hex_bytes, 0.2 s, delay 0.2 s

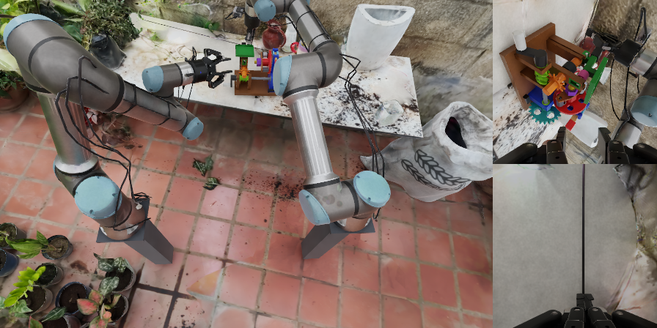R 35 889 1183, -6 100 5, 26 -3 96, 3. L -55 726 842, 76 30 58, -9 -83 54, 40. Camera 944, 2 87 50, 100 -2 0

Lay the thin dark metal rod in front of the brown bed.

7FD8037FD800800800FEB8008008008008008008C6
